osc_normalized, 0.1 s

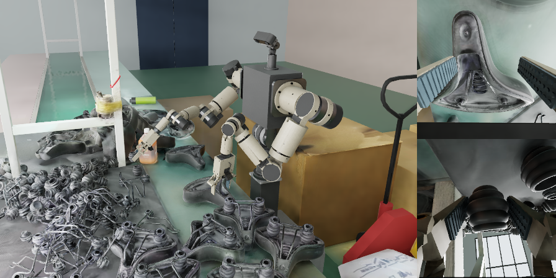R 675 -242 85, 72 7 -69, 3 99 12, 50. L 384 291 97, 2 -20 -98, 95 30 -4, 75. Camera 948 1674 884, -32 -88 -34, -94 34 0

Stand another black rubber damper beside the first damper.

[-0.001, 0.000, -0.021, 0.000, 0.000, 0.000, 0.75, -0.029, -0.007, -0.023, -0.014, 0.014, -0.004, -1.00]
